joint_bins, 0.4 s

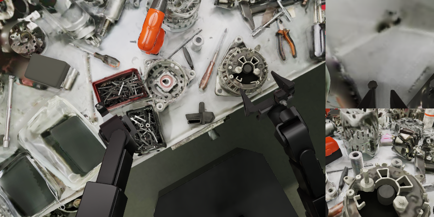R joints 1 4 -2 -114 -4 -1 42, 448 -227 187, 95 -1 -32, -1 -100 0, 99. L joints 65 -22 -96 60 97 44 -66, 509 196 31, -12 6 -99, 10 -99 -7, 16. Camera 455 74 1212, 6 -3 -100, -48 -88 0

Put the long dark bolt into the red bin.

128 128 128 128 128 128 128 252 117 110 142 149 128 109 153 43
